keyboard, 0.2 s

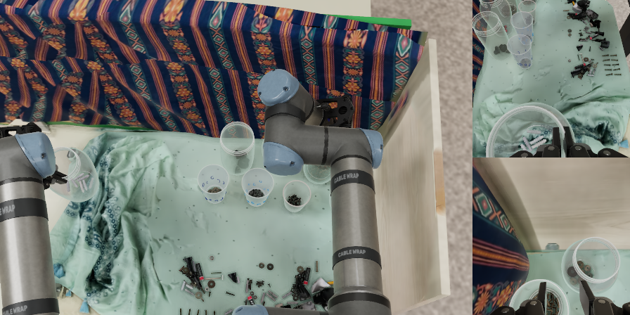R 237 1221 529, 52 85 -3, -7 0 -100, 36. L -359 1095 405, 52 85 -4, -8 0 -100, 7. Camera 1459, 0 92 38, 100 0 0

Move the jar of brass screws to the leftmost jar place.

R> a1 f2 L> x7
